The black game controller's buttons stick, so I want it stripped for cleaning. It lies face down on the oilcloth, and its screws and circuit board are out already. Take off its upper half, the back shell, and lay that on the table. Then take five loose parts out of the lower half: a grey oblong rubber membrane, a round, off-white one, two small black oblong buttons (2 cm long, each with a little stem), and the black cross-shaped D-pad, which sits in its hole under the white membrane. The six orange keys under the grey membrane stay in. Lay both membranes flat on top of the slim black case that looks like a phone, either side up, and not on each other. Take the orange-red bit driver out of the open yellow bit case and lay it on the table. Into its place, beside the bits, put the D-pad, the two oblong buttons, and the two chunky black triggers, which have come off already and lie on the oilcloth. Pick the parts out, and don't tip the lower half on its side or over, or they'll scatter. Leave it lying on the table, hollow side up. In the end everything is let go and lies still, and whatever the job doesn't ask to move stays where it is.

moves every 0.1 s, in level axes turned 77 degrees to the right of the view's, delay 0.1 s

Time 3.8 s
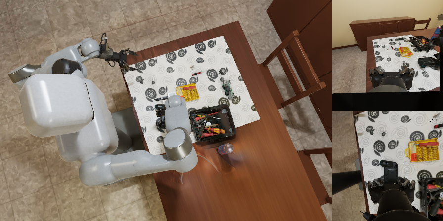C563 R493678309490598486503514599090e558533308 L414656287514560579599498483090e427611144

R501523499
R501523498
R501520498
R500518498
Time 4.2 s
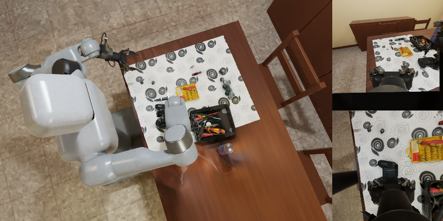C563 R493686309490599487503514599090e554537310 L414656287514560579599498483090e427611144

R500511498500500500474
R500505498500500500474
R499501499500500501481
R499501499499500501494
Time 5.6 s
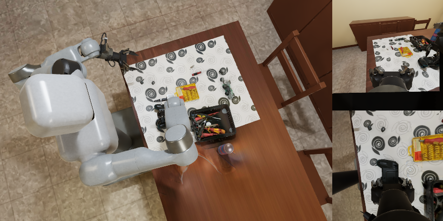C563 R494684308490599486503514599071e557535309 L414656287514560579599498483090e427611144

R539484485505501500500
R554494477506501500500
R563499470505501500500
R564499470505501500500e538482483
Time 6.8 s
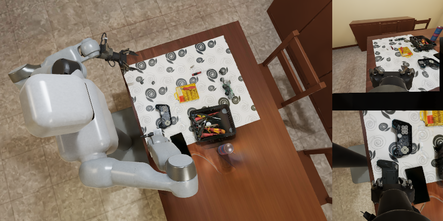C563 R533692291490600501504500600071e578533305 L414656287514560579599498483090e427611144

R499508501
R499502502
R499499502
R499499502
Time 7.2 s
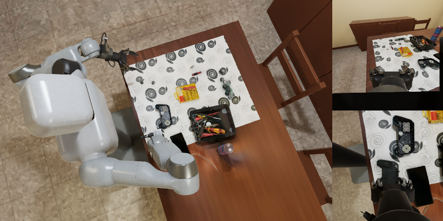C563 R533695290490600500504500600071e577536306 L414656287514560579599498483090e427611144

R499499502
R499499502
R499500502
R499500502
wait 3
R500500500500500500516
R500500500500500500516
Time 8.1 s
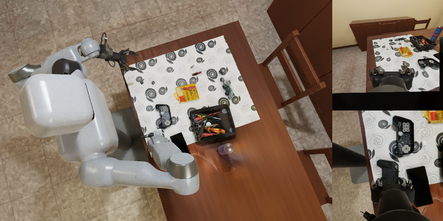C563 R533695290490600500504500600073e577536306 L414656287514560579599498483090e427611144

R500500500500500500513
hold
hold
hold
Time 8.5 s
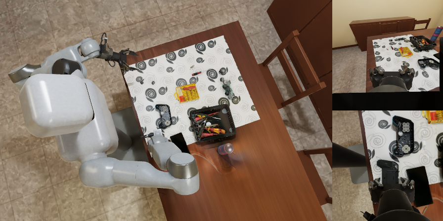C563 R533695290490600500504500600086e577535306 L414656287514560579599498483090e427611144

hold
R500491500
R500482500
R496473503500500500460
R493469505500500500460
R478480516501500499460
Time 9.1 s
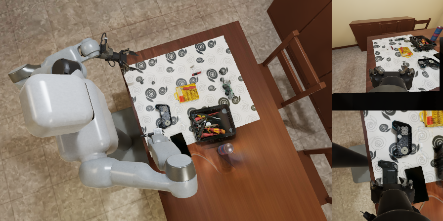C563 R532686291491600500504501600057e576530304 L414656287514560579599498483090e427611144

R466493523501500497476
R454502529501499497488
R449506530500499496500
R453507527500499497500
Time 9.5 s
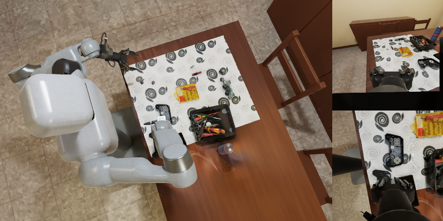C563 R520684300495600500505500600034e568528305 L414656287514560579599498483090e427611144

R458506524500499497500
R472505515
R479504511
R491503502
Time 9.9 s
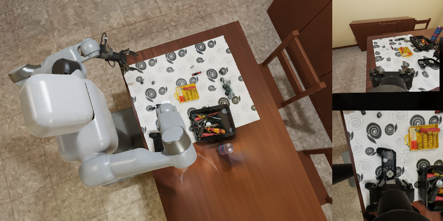C563 R505686310498600501505499600034e555532308 L414656287514560579599498483090e427611144

R497502499
R500501498
R501501498
R501501498
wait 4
R500507499
R500513498
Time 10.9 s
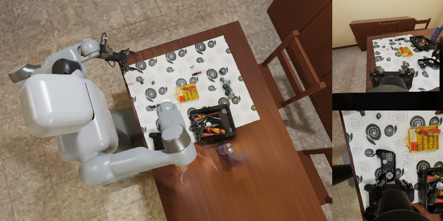C563 R504687309499600500505500600034e553533308 L414656287514560579599498483090e427611144

R499516499
R500515500
R501509501
R501503500
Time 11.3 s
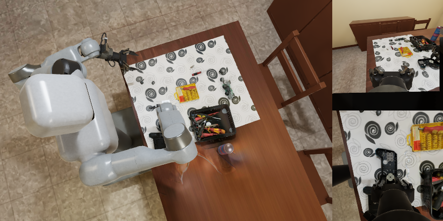C563 R504692309499600500505500600034e552537310 L414656287514560579599498483090e427611144

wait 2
R500501502
R500502502
R500503502
R501503501
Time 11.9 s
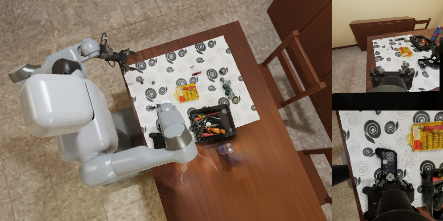C563 R504693309498600500505500600034e552538310 L414656287514560579599498483090e427611144

R501503500
R500503500
R500503500e504507503
R500503501e505507503
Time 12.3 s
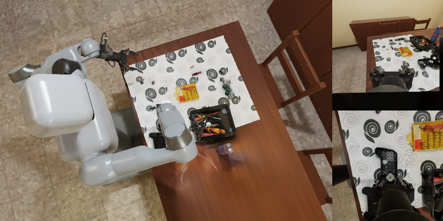C563 R504694309499600500504500600034e552538310 L414656287514560579599498483090e427611144

R500503500
R500500500
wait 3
R500501500500500500492
R500501500500500500492
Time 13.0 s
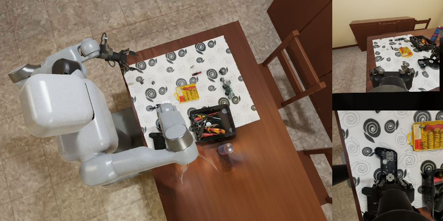C563 R504694309499600500505500600033e553539311 L414656287514560579599498483090e427611144

R500501500500500500494
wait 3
R500496500500500500506
R500492500
R501477501
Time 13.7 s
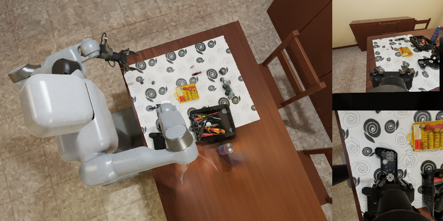C563 R505693309499600500504500600031e554537310 L414656287514560579599498483090e427611144

R502464502
R514467508
R527477511
R548490515
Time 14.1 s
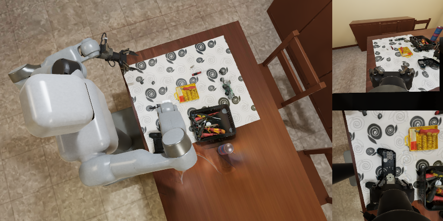C563 R510682310499600500504500600031e560529306 L414656287514560579599498483090e427611144

R560497517e533483487
R567500518e533484486
R569499518
R563500517
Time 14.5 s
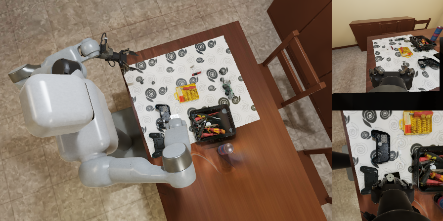C563 R533682317498600500503500600031e572524302 L414656287514560579599498483090e427611144

R558500515
R542505513
R530510510
R514516504
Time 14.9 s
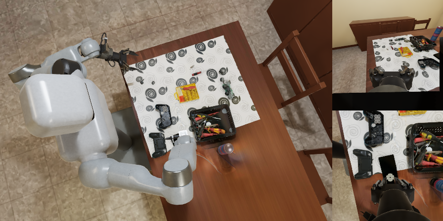C563 R550684322498600501504499600031e581524299 L414656287514560579599498483090e427611144

R507520500
R501518499
R500515499
R499508500
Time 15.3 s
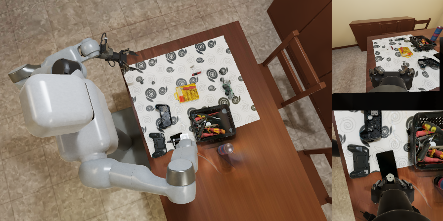C563 R552690322499600500505500600031e582528301 L414656287514560579599498483090e427611144

R499503500
hold
hold
R499500501500500500514
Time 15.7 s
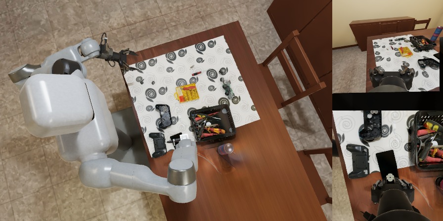C563 R552692321499600500505500600031e581530302 L414656287514560579599498483090e427611144

R500500500500500500507
hold
hold
hold
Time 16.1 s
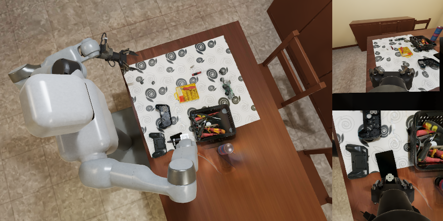C563 R552691322499600500505500600038e581529302 L414656287514560579599498483090e427611144

hold
R500490499
R500480499
R490475502
R480476502
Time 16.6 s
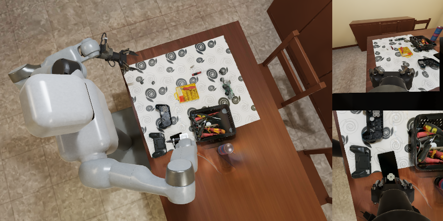C563 R552687321499600499505501600038e581527301 L414656287514560579599498483090e427611144

R457487497501499503500
R442496494501499504500
R435502490501499504500
R433504488500499504500
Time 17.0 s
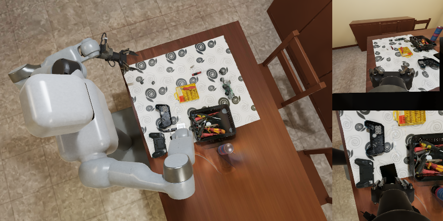C563 R535683319495600501506500600038e576525301 L414656287514560579599498483090e427611144

R433504487500498505500
R433504489500498505500
R433504489500499504500
R433504490501499504500
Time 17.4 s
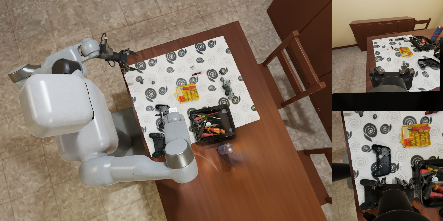C563 R506685314488599500505500600038e564532307 L414656287514560579599498483090e427611144

R439503490501499504500
R445503490500499503500e477522508
R461502494e486519507
R471502496
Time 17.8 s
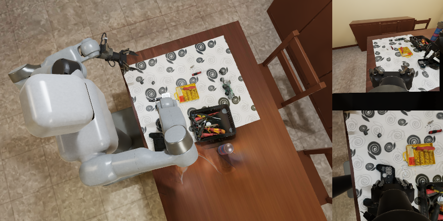C563 R487686311485599501505500600038e554537310 L414656287514560579599498483090e427611144

R487501499
R494500501
hold
R500499502
